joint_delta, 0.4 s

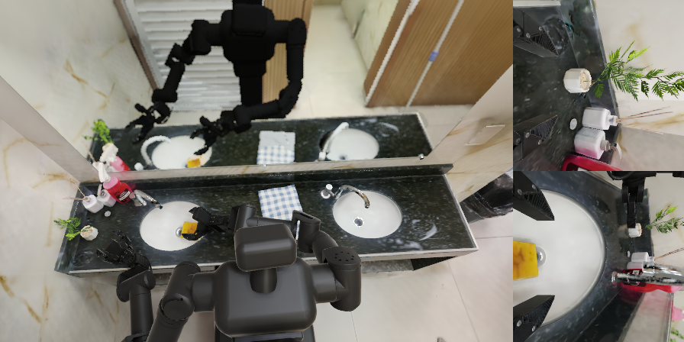R joints -44 -1 81 -81 -40 26 -2, 351 343 31, 21 85 -48, 97 -24 0, 106. L joints 37 26 29 -108 50 3 39, 277 687 54, 51 80 -31, 84 -54 0, 88. Camera -95 13 1272, 49 -1 -87, -5 -100 -1

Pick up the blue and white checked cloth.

R499499499499499495501502
